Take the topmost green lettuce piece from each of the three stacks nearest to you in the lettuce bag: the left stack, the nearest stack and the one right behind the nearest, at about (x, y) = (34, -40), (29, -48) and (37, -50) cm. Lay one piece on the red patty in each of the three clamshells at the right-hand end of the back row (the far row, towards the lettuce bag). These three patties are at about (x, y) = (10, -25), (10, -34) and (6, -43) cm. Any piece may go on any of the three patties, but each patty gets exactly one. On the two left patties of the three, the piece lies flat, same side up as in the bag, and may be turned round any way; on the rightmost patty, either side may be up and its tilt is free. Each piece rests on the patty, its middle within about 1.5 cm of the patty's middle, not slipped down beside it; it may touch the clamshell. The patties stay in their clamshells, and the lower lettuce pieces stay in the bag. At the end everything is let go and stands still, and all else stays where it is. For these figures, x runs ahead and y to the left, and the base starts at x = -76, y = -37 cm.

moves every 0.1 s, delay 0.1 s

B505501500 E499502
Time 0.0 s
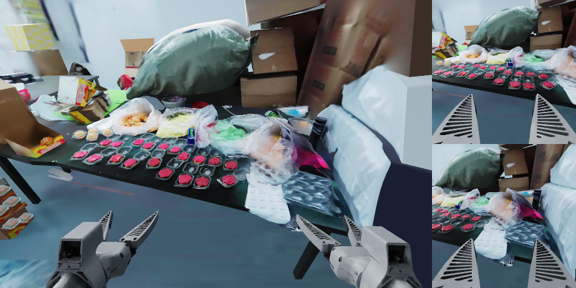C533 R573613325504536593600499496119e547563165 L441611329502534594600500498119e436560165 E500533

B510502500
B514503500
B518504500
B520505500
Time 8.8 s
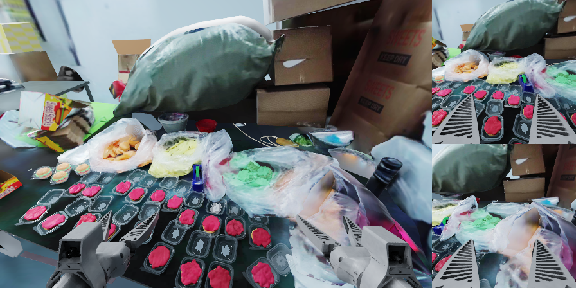C533 R574611327504536593600499496119e549562166 L442610331502534594600500498120e437558166 E500533

B522506500
B522506500
B522506500
B521506500
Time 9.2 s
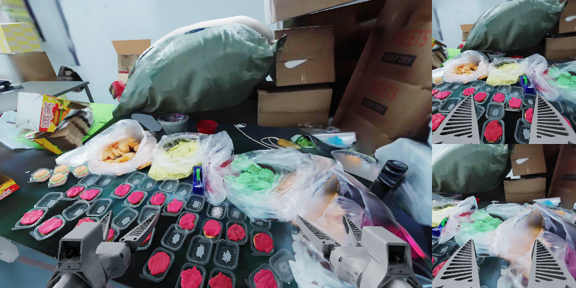C533 R573613330502536593600499498119e551564169 L441611331500534594600500500120e439560167 E500533

B521506500
B521506500
B521507500
B522507500
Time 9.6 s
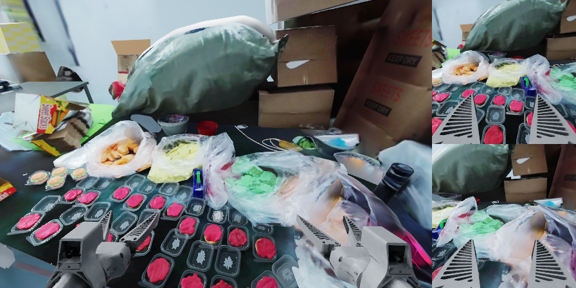C533 R574607329503536593600499497119e551558168 L442605331501534594600500499120e439554167 E500533

B522507500
B522506500
B522506500
B521506500
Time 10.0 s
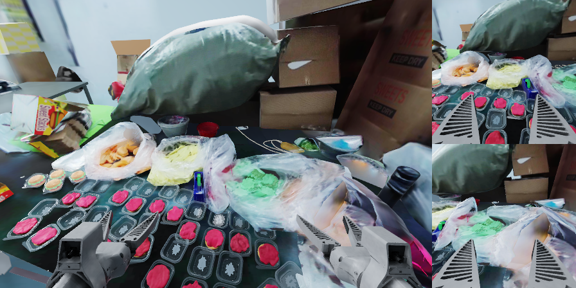C533 R576609329503536593600499497119e553559169 L444607332501534594600500499120e441556168 E500533

B521506500
B521506500
B521506500
B521507500
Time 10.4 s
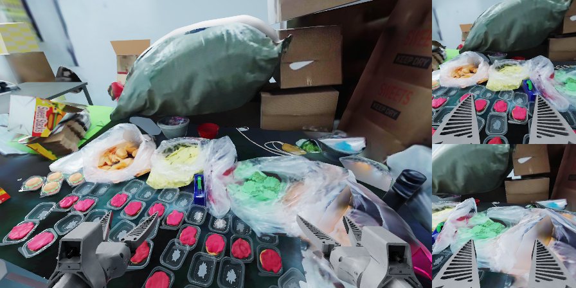C534 R569616323503536593600499498119e547566162 L437614325500534594600500499120e435563161 E500533

B522507500
B522507500
B517505500
B512504500
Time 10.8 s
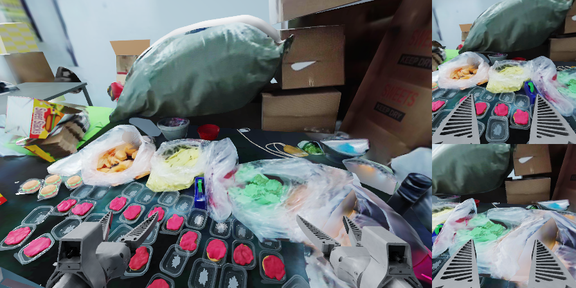C532 R577614327503536593600499497119e553564166 L444612330501534594600500499120e441561166 E500533

B507503500
hold
hold
hold
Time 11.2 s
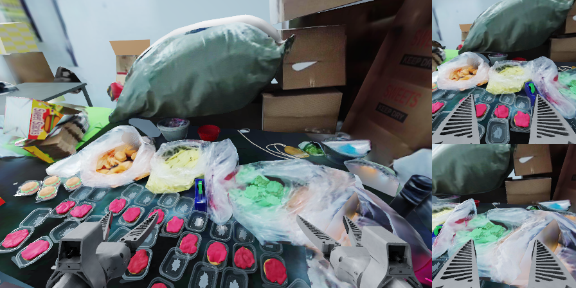C533 R576612326503536593600499497119e552564166 L443610329501534594600500499120e440559164 E500533

hold
R494505513499496498500
R487510526499491496500
R485512533499489495500
R491506523500493497500
R490504523499493496500
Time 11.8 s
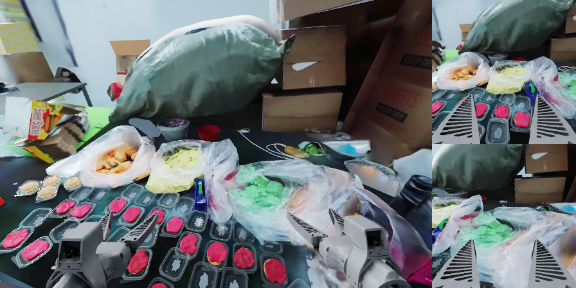C533 R571616334495538592600495508119e559576172 L443610329501534594600500499120e440559164 E500533

R486507528497491495500
R485507533497489494500
R486505535497489494495
R485504535496489494495
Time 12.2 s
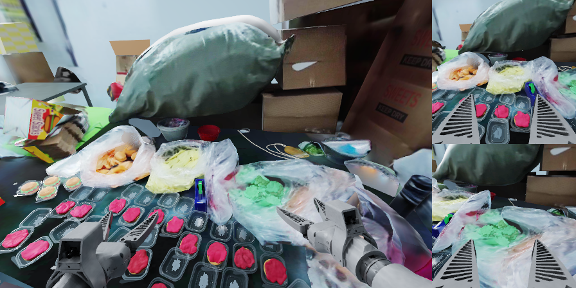C533 R565620344486543589597490521117e569590185 L443610329501534594600500499120e440559164 E500533

R487502532497490495495
R487501533496489494495
R485502534495488493500
R488499529496491494500
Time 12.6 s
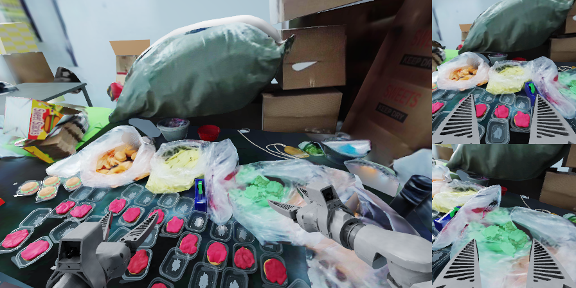C533 R560623356476550583592484536109e582602207 L443610329501534594600500499120e440559164 E500533

R489497530495490494500
R486499532493488494500
R494495526496492495500
R495493526495492494495e527487559
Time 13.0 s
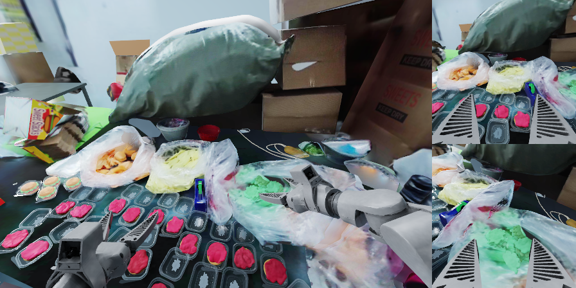C533 R554623366468559574584482551108e594603233 L443610329501534594600500499120e440559164 E500533

R488498527492488493495
R496493532491488491494
R498490530490489491500
R499488526490491490495
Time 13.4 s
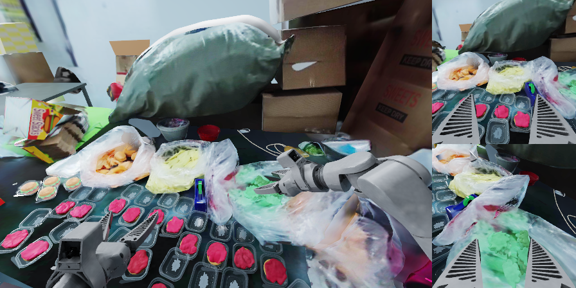C533 R548625374462571559572484567101e605594258 L443610329501534594600500499120e440559164 E500533

R500486524490492490500
R508483525491495489500
R506480525492496489500
R504481524493497487495
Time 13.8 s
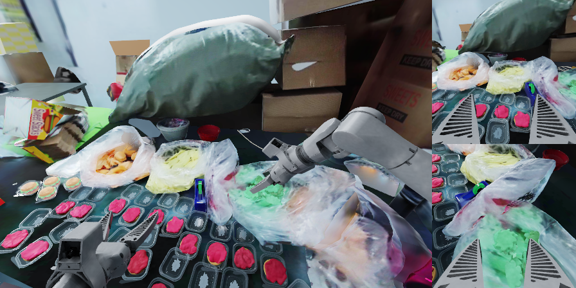C533 R544629376465586537561491579097e612573284 L443610329501534594600500499120e440559164 E500533

R499483521493497487495
R497487520493498486494
R494491517494498486500
R495488517499499492500
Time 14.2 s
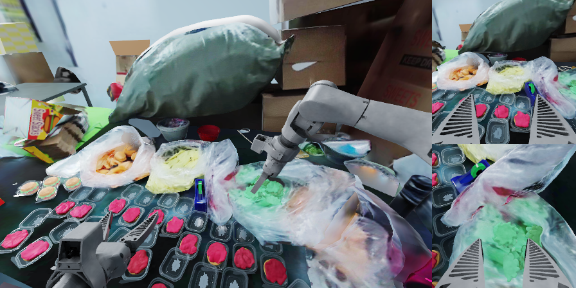C533 R544631378482596521555493583089e606551303 L443610329501534594600500499120e440559164 E500533

R493494510498500493500
R496507500495500490500e470474520
R494501506497500490500
R493495508499500495500
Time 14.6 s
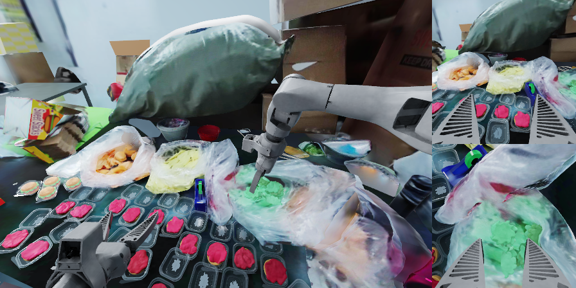C533 R543633380494599515554491584088e595540312 L443610329501534594600500499120e440559164 E500533

R496499503499500495495
R499503500499501494495
R498502501499501494500
R499502501499501494500
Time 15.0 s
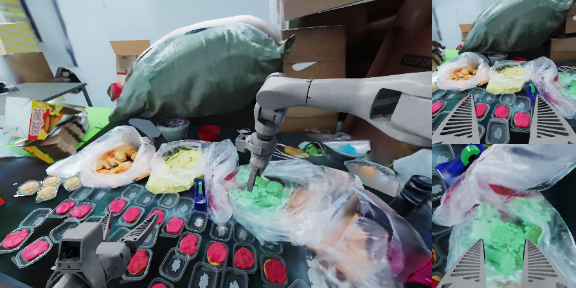C533 R541634380501599513554489583083e587536316 L443610329501534594600500499120e440559164 E500533

R498502500499501494500
R499501501499501494500
R499499502500501496500
R499498501
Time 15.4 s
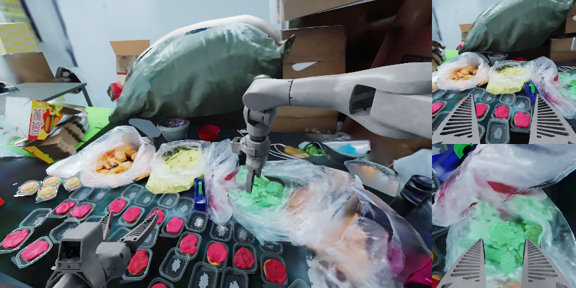C533 R541635380509599511554486583083e579534318 L443610329501534594600500499120e440559164 E500533

R502499501
R503499500
R502499500
R502499500
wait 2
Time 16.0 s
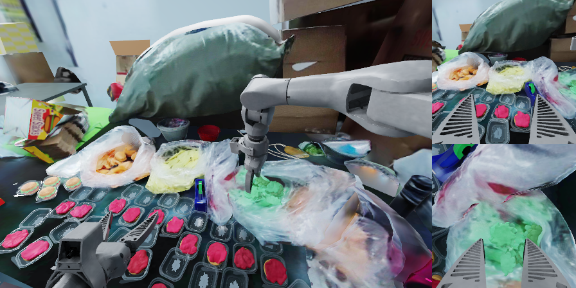C533 R540635381510599511554486583083e578534318 L443610329501534594600500499120e440559164 E500533

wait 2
R501515500
R502530501
R501529500
R500522500e497501500
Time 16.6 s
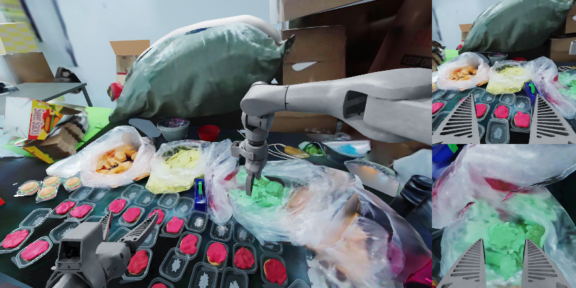C533 R542641381510599511555485582083e578536318 L443610329501534594600500499120e440559164 E500533

R500519502e496497501
R497509507
R497505505
R498504502
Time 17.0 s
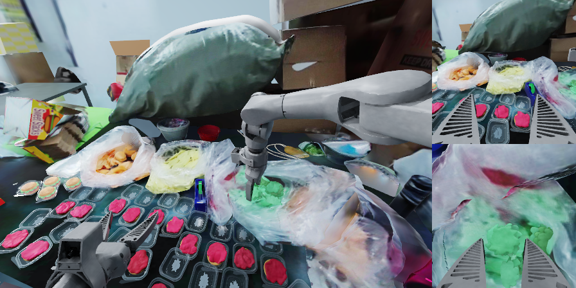C533 R542647381510599511555485582083e577537318 L443610329501534594600500499120e440559164 E500533

R498504500e496491501
R499503500499499500495e497490501
R495495507501499501495
R497497504501499501494
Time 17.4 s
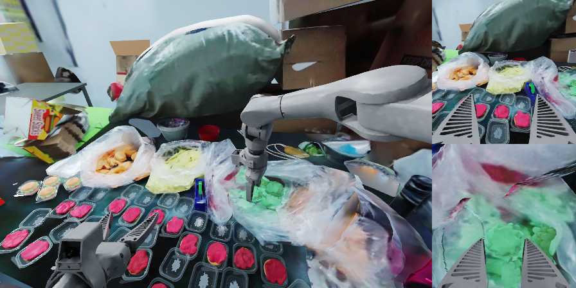C533 R542649381510599510555486583079e576535318 L443610329501534594600500499120e440559164 E500533

R498500502501499500494
R498500501500500500494
R498500500500500500494
R500501499500500500494
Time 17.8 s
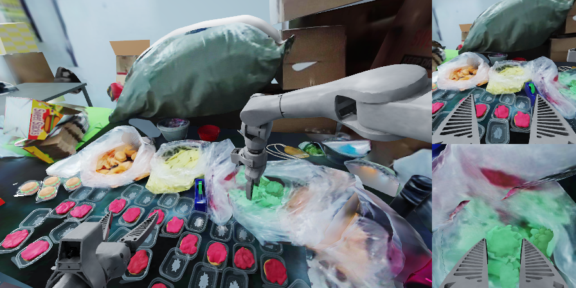C533 R542648382510599511554485583070e576535318 L443610329501534594600500499120e440559164 E500533

R500501499500500500494
R499501499500500500494
R499500500500500500494
R500500500500500500494
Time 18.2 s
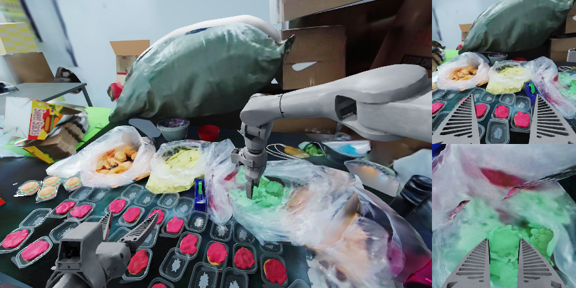C533 R542648381510599511554485583060e576535318 L443610329501534594600500499120e440559164 E500533

R500500500500500500494
R500500500500500500494
R500500500500500500495
R500500500500500500495
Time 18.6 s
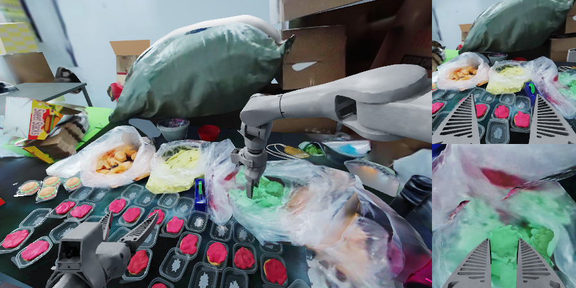C533 R542648381510599511554485583055e576535318 L443610329501534594600500499120e440559164 E500533

R499493499500500500507
R498485498
R497467498
R497454497
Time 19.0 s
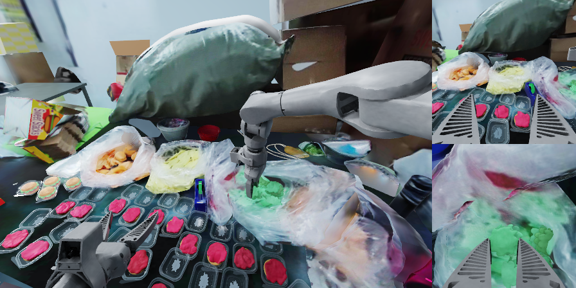C533 R541645380510599510554486583055e576532318 L443610329501534594600500499120e440559164 E500533

R499467500e501471499
R501486502e500482499
R499495504
R499498501
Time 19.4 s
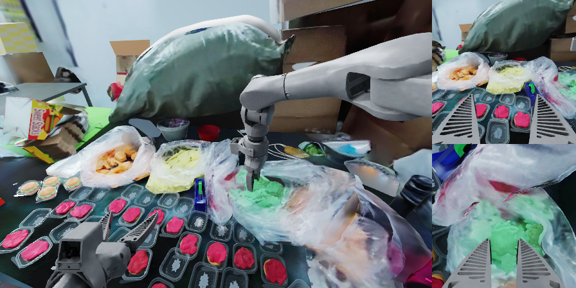C533 R540635380510599510554486583055e577525318 L443610329501534594600500499120e440559164 E500533

hold
R502499501
hold
hold
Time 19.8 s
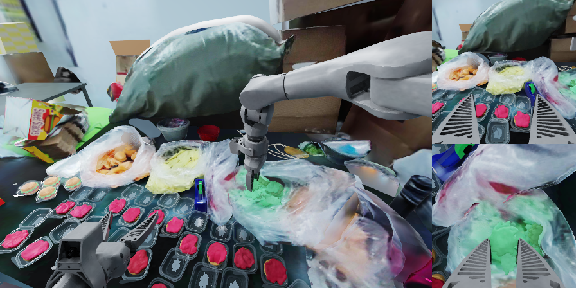C533 R540635380510599511554486583055e577524318 L443610329501534594600500499120e440559164 E500533

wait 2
R492498488
R483497475499500501500
R479496468
R481497469499500501500e503484498
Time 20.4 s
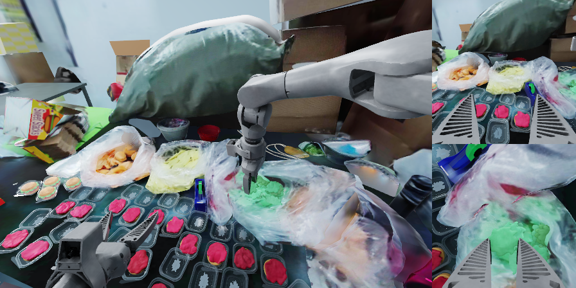C533 R536634374509599510554486583055e578523318 L443610329501534594600500499120e440559164 E500533

R481497469499499502500e501479498
R478494475500499502500
R478496473499499502500
R480499472499499502500
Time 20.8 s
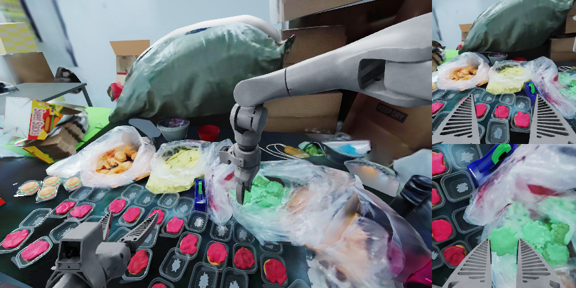C533 R527633361507599508555490583055e578518317 L443610329501534594600500499120e440559164 E500533

R480500471499500502500e499484498
R480502471499500503500e498485498
R478502473500499503500
R479504471499499503500
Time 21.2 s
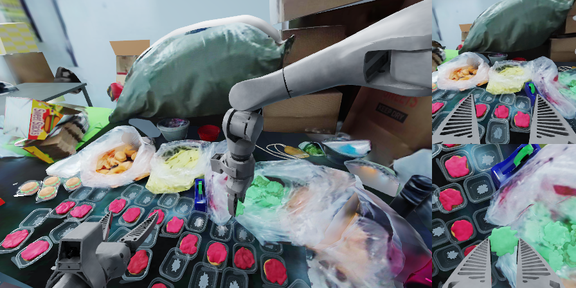C533 R519634349503600506555493583055e578514317 L443610329501534594600500499120e440559164 E500533

R480507471498499503500
R480510471498500503500
R480512470498500503500
R482519471498499502500
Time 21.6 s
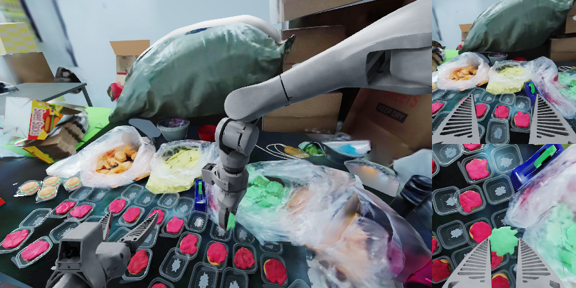C533 R511637337499600504555497583055e577513317 L443610329501534594600500499120e440559164 E500533

R484523473
R485524475498500501500e495521504
R490516483e499517503
R492516488
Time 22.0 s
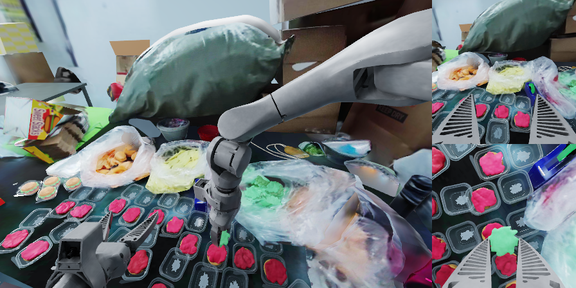C533 R505645329497600503555499584055e575518318 L443610329501534594600500499120e440559164 E500533

R494517493
R495517495
R498514497
R498512497
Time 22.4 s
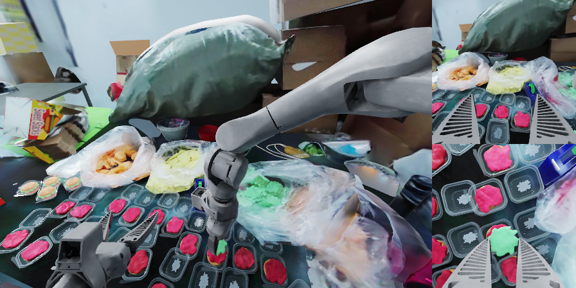C533 R503650326497600502555501584055e574523319 L443610329501534594600500499120e440559164 E500533

R498510498
R498508499
R499507499
R499507499
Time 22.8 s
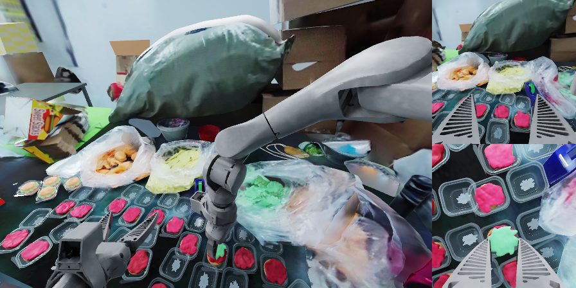C533 R503653325497600502555501584055e573526319 L443610329501534594600500499120e440559164 E500533

R499507499
R499507500
R500505500
R500503500
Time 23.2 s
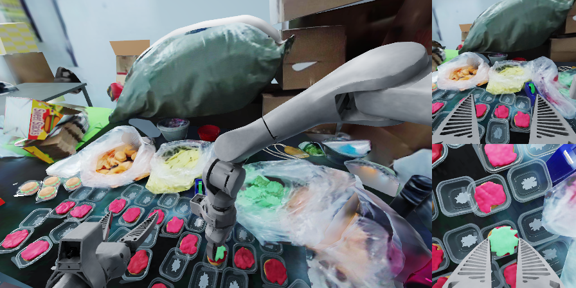C533 R502656324497600502555501584055e573527319 L443610329501534594600500499120e440559164 E500533

hold
hold
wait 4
R500500501500500500519
R500500500500500500519
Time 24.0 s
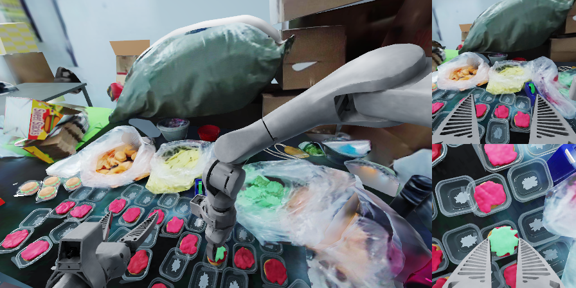C533 R502656325497600502555500584058e572527319 L443610329501534594600500499120e440559164 E500533

R500500499500500500513
hold
hold
hold
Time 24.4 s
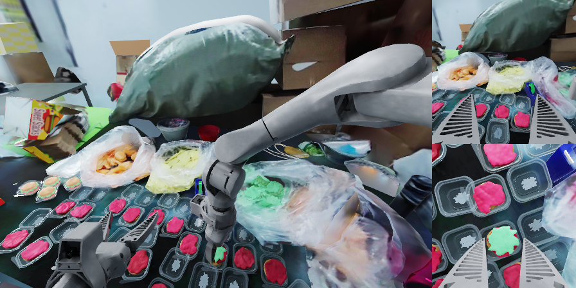C533 R502656325497600502555500584073e573526319 L443610329501534594600500499120e440559164 E500533

hold
R504480503
R508460507
R517454518501502500509
R526459525501504499509e524477493
R529471526501508498505
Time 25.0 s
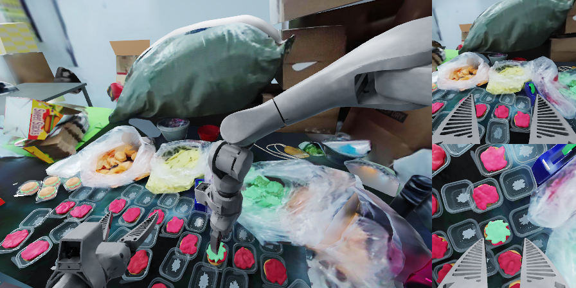C533 R508644328498600502556500583078e577519318 L443610329501534594600500499120e440559164 E500533

R527480526501511497500
R525486523502511496500
R525489524502510496500
R527492525501511496500
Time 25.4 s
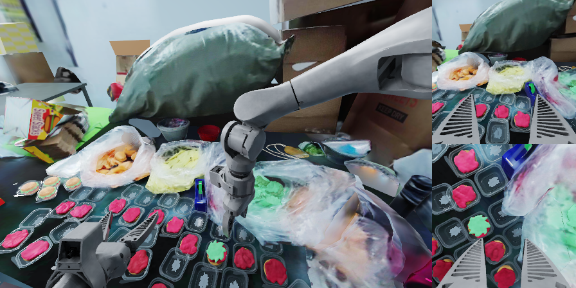C533 R518637336502600503567496574080e583514316 L443610329501534594600500499120e440559164 E500533

R526493524501511496500
R526495524501510497500
R527496525501510497500e508503498
R527497523501509497500
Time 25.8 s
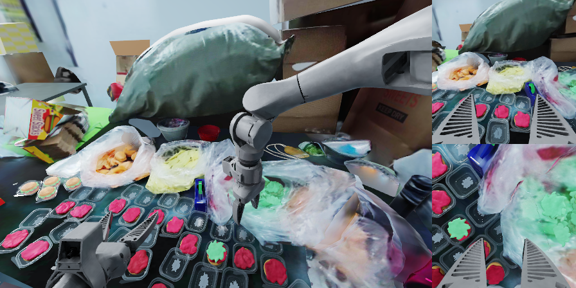C533 R529635346508600503577492563080e585513315 L443610329501534594600500499120e440559164 E500533

R527501521501508497500
R529502521500508497500
R527502521500508497500
R526503520500507498500
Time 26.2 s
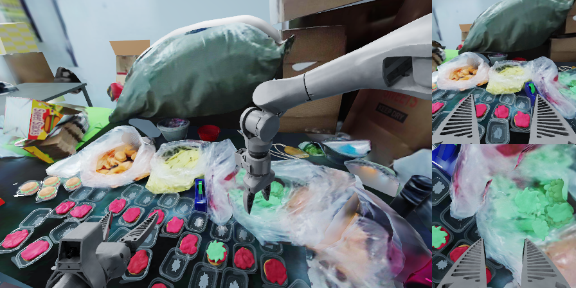C533 R541635355513599503583487554080e587515315 L443610329501534594600500499120e440559164 E500533

R526504520500506498500
R525504519500505498500
R515502512500503499500
R512502509500502499500
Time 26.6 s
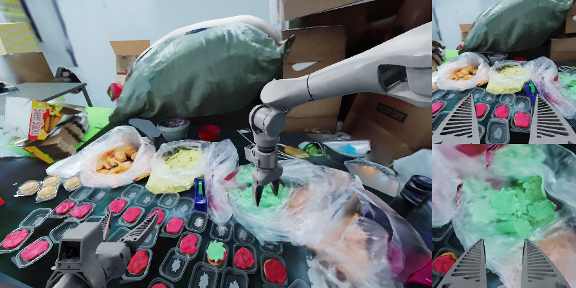C533 R550637363516599503587485547080e587518315 L443610329501534594600500499120e440559164 E500533

R513503509500502499500
R514503509
R511503507499502500500
R508502506
